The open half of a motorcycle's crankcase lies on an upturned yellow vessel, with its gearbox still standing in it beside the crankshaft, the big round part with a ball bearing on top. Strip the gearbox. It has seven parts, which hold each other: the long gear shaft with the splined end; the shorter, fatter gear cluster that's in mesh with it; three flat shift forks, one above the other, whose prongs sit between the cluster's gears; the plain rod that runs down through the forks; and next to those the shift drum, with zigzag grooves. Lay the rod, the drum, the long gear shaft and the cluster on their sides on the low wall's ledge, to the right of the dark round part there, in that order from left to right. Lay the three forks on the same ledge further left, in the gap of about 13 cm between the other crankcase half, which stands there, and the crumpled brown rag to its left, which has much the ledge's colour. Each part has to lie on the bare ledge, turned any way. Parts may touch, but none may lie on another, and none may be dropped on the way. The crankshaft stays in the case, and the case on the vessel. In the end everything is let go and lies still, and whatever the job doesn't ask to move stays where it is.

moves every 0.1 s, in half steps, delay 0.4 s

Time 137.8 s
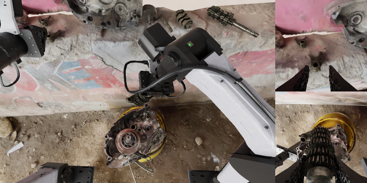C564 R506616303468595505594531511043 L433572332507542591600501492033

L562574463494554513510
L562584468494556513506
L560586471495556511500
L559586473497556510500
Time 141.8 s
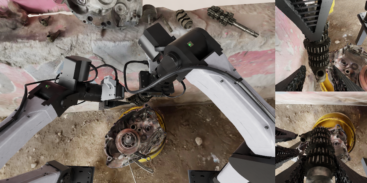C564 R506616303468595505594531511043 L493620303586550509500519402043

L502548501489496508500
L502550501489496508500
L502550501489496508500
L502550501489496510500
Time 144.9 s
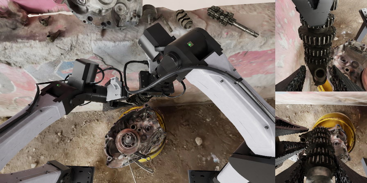C564 R506616303468595505594531511043 L494628304583555508501512401043

L500492496
L500492496
L500494496
L499494497
L499492497
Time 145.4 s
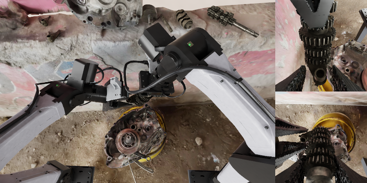C564 R506616303468595505594531511043 L494627304584554508501513401043

L499494497
L500494496
L500494496
L500494496
L500494496
L500492496
L499494497
L499498497
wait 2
L499500497500500500495
L499500497500500500495
L499500497500500500494
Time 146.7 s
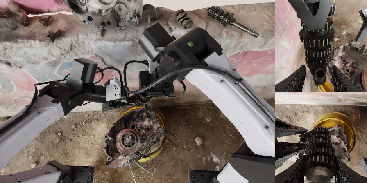C564 R506616303468595505594531511043 L494627304584554508501514401043

L499500497500500500494
L499502497500500500494
L499502497498500499494
L499504497498500499494
L501504498498500499494
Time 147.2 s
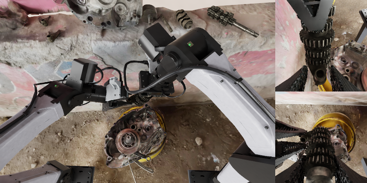C564 R506616303468595505594531511043 L494626304584554509501514401037

L501504498498500499494
L501504498500500500494
L501504498500500500494
L501504498500500500494
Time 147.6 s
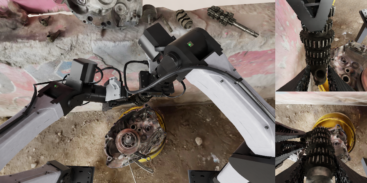C564 R506616303468595505594531511043 L494626304584554509501514401028

L498504499500500500494
L498504499500500500494
L498504499498500499494
L501504498498500499495
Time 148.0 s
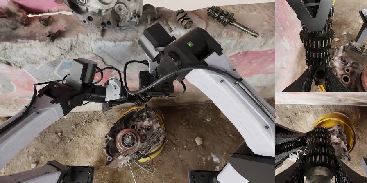C564 R506616303468595505594531511043 L494626304584554509501514401020

L501504498498500499495
L501504498498500499507
L501504498
L499504497
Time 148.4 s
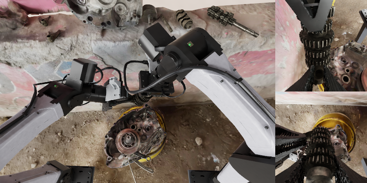C564 R506616303468595505594531511043 L494626304584553509501514401016

L501504498
L501504498
L501504498
L499504497
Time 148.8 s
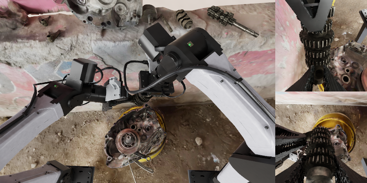C564 R506616303468595505594531511043 L494626304584553509501515401016

L501504498
L501504498
L501504498
L500504500
L501504498
L499504497
L501504498
L499504497
L499504497
L499504497
L501504498
L501504498
L501504498
L501504498
L499504497
L499504497
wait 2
L486496498
L471490495
L456484494
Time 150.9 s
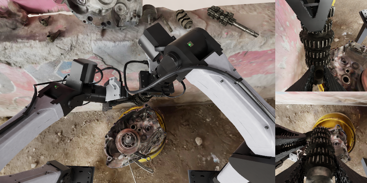C564 R506616303468595505594531511043 L494626304584553509501514401016

L445478494
R511504501499502493490 L430466493501492503500
R520506501498504490490 L418456496501486503500
R530510501498504486490 L429460499500484504500
R545516504497508479490 L428450503499476502500
R547518503495508478490 L431444505498470504500
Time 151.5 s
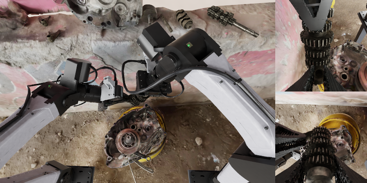C564 R503614303463593505592536513043 L490624303585551509502514401017

R527510504497504488490 L441440503499470502500
R507506503 L442430505500468500500
R503504504 L438426508498464499500
R503502504 L439432511496464498500
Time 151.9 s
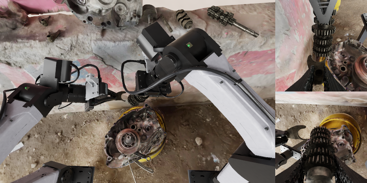C564 R504615303465593505593535512043 L479619303585550517511514402016

R513490504505500498490 L439430511496462498500
R525476503512500499490 L440428509496460498500
R533468505513500500490 L444430511496462500500
R551448504521498501490 L437416512496456498500
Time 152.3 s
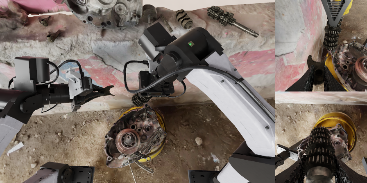C564 R506615303467594505594532511043 L470608304582548531526515405016

R564430502529498505490 L427408514497452496500
R585412503537496507490 L419402517497446496500
R599402507541496506490 L417400516495444496500
R606402515545496504490 L418406518495442496500
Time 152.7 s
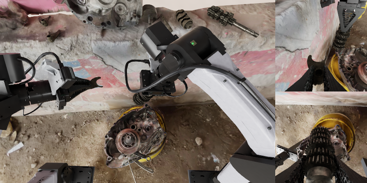C564 R507614304467594507594532511043 L462598305577545545543515411016

R607406522546494502490 L416416522495442493500
R593418524542492500490 L422440529492446494500
R576420526541490502490 L427458536490450493500
R560418527542488505490 L432468541489454495500
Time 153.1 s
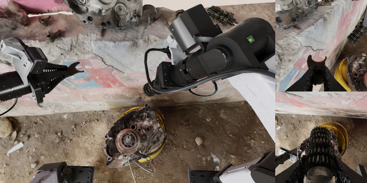C564 R520600305462590522592535515043 L451581308566541563564515424016

R531430519535486506490 L444482533490464497500
R531426519536486508490 L442480534494464499500
R535422524540486508490 L438482537496462498500
R545414526544486510490 L432478545496456498500
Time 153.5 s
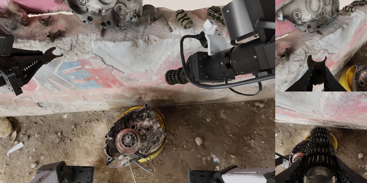C564 R537590308464586536593532518043 L442570310552539576579511440016

R534424525540488508490 L442480539498464499500
R533420529543486507490 L438478546500464500500
R532418531545484508490 L436480551502462501500
R540410537548484510490 L427480560504456502500
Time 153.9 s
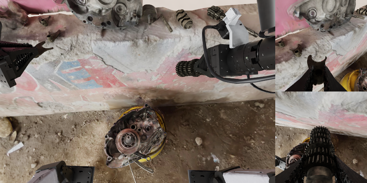C564 R545584310462582543592531523043 L436568314542541581587507451016

R529424536543486507490 L437478552505464503500
R528428542544486506490 L437478557507462503500
R529432551545482504490 L435476562509460504500
R540422561550482506490 L429478570509456504500
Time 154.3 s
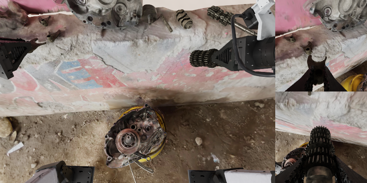C564 R555577313461576552592529526043 L431569318532543584593502463016

R531430559547484505490 L441476558509464504500
R533438569546484502490 L446480561509464504500
R537442580547482503490 L450480563512464503500
R549434588554480504490 L445486573512460503500
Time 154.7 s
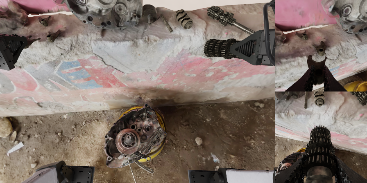C564 R563571315460569561592527529043 L424571324520546587597500477016

R541436582551482500490 L451484561511466505500
R544436583554482499490 L459498558509472504500
R544438583555480497490 L465508554511476505500
R552436585558478499490 L470522559511480505500
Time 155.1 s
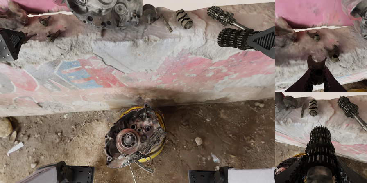C564 R572567318460562568591526531043 L419573331509547588600498491016

R542446575552480498490 L473520551508482506500
R547460582550480497490 L476512546508486506500
R549472588548478496490 L477504542510488507500
R560476593551478496490 L479510543510490507500
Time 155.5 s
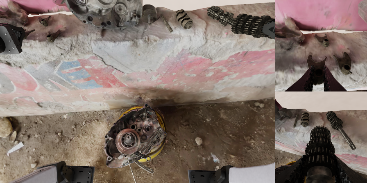C564 R581563325460552575592522534043 L416576337501547588600497500016

R548474581547480494490 L482508538508490506500
R548480581548482492490 L481514535505490507500
R543484581549478490490 L482520533502490505500
R548486585553478492490 L484524534501490507500
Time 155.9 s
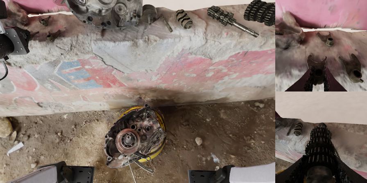C564 R589562332459542581591518537043 L414580340499546589600497503016

R539480572546480491490 L484524530499490506500
R539490572545482490490 L483524525497490505500
R533496574545482490490 L482522523496490505500
R533508580546480491490 L483522521496490505500
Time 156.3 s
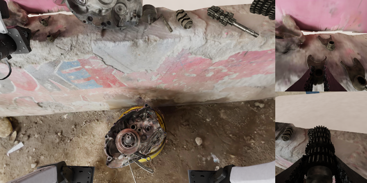C564 R598565341458534584591513540043 L414581343499543590600497503016

R524500565539482492490 L483522521496490505500
R520516556533486491490 L483522521496490505500
R512526544528488491490 L483522521496490505500
R505528536526488492490 L484522519496490505500
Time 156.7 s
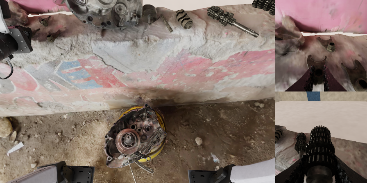C564 R604569350456525586590508543043 L414581343498542591600498503016

R502528532523488493490 L484522519496490505500
R500522529521490492490 L484522519494490504500
R499516526521490492490 L484522519494490504500
R497506521520490494490 L484522519494490504500
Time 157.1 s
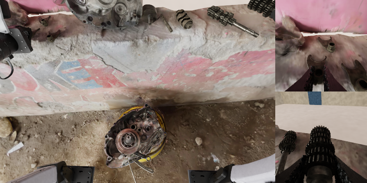C564 R608577357454520587589506545043 L414581344498542591600498503016

R495506520518490495490 L484522519494490504500
R495512520515490496490 L484522519494490504500
R495518520512492497490 L484520519494490504500
R495520520511492496490 L484520515494492504500
